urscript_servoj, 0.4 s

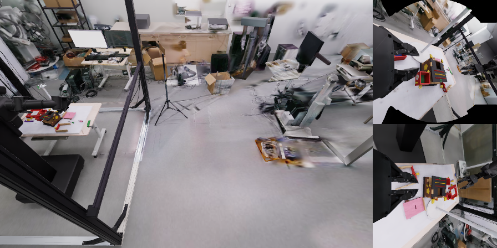R joints -49 -90 88 -122 -41 2 28, 311 -213 202, 18 69 -70, 97 -26 0, 20. L joints -81 54 -139 -73 32 -50 -8, 408 178 170, 22 -85 -48, -91 0 -42, 43. Camera -1253 -1711 1713, 67 -1 -74, -2 -100 0
servoj([-0.8584, -1.5793, 1.5429, -2.1211, -0.7108, 0.0316, 0.4808]) # right
rq_move(207) # right
servoj([-1.4191, 0.9449, -2.4284, -1.2658, 0.5637, -0.8703, -0.1358]) # left
rq_move(153) # left

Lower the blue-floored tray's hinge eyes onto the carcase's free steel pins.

servoj([-0.8527, -1.5936, 1.5481, -2.1019, -0.7059, 0.0047, 0.4919]) # right
rq_move(204) # right
servoj([-1.4869, 0.8816, -2.4648, -1.3118, 0.7474, -0.6199, -0.2803]) # left
rq_move(177) # left
